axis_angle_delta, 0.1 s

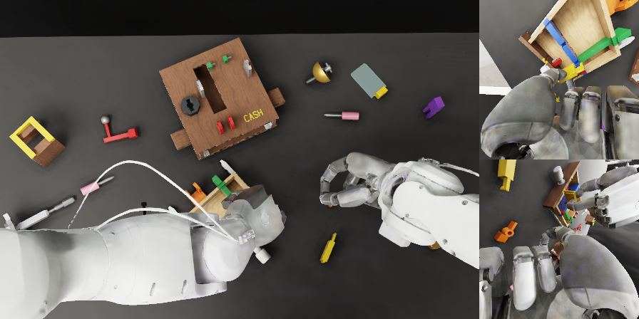R 405 -166 79, -21 67 -71, -69 41 59, 0, tips -42 -88 187, -40 -93 187, -23 -75 100, -5 -78 94, 15 -85 83. L 359 -47 62, 11 11 -99, 63 -77 -1, 7, tips -37 89 190, -37 103 190, -17 77 102, 2 78 96, 21 80 84. Camera 260 -6 1026, 23 -3 -97, -11 -99 0

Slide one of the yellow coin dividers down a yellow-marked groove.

right position: 0.0 0.0 0.0; rotation: -0.84 -0.33 0.43 0.1; thumb: 0.0 0.0 0.0; index: 0.0 0.0 0.0
left position: 0.1 0.1 -0.4; rotation: 0.03 0.97 0.25 0.1; gripper: 0.0; middle: 0.0 0.0 0.0
